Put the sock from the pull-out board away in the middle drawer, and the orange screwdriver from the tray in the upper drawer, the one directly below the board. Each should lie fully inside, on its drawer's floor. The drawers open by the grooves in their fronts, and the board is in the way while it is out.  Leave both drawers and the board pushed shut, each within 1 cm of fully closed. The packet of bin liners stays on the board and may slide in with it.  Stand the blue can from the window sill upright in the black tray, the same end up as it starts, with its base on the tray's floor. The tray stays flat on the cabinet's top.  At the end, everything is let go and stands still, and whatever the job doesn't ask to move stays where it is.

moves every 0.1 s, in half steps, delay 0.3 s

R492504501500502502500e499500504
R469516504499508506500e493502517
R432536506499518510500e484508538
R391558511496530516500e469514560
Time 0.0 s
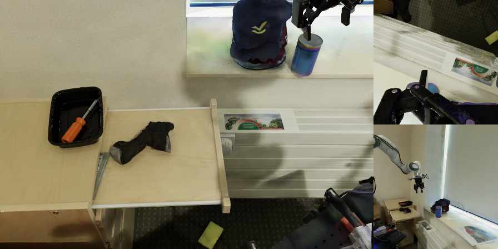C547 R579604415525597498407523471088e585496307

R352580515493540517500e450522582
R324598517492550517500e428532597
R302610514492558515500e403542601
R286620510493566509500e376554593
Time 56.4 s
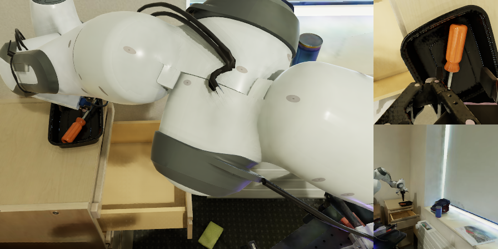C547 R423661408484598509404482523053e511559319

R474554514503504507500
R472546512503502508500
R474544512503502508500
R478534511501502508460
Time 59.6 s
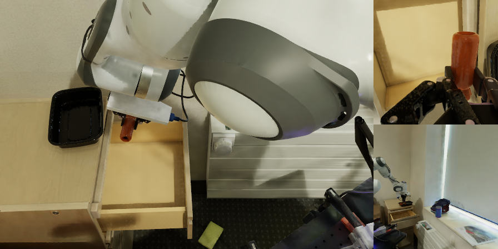C547 R467667396467594503406467505030e523531316

R492676503504490503490
R474678514504492501490
R461674521506494501490
R442656524506496501490
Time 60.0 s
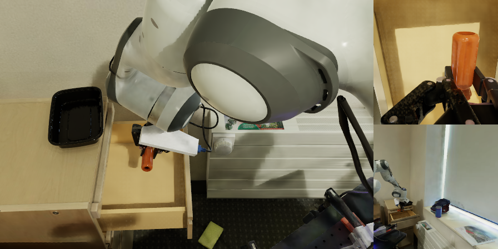C547 R473689389463593498407462499030e521539323

R430638524506498501490
R434610525506498501490
R444586524506502503490
R458566524
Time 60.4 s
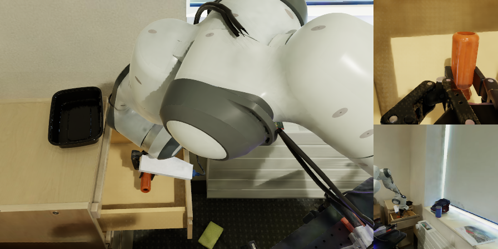C547 R467713388463593496407463497030e514559328

R468554524
R479534523
R487518522
R493504519502502500520
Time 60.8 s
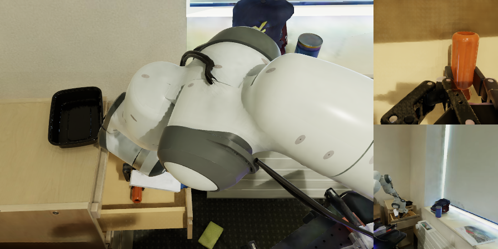C547 R460725389462593497408462495030e512573328

R497498518502502500520
R504498515502502498520
R506498513502502498513
R508500511500502498505
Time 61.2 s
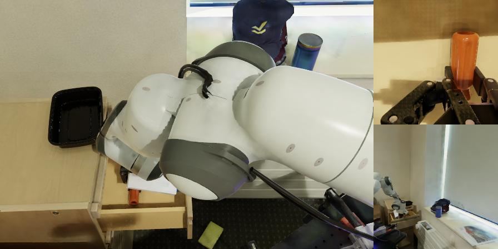C547 R458728390462592498408462495033e512577329

R509500509
R509500509
R507500509
R507500509
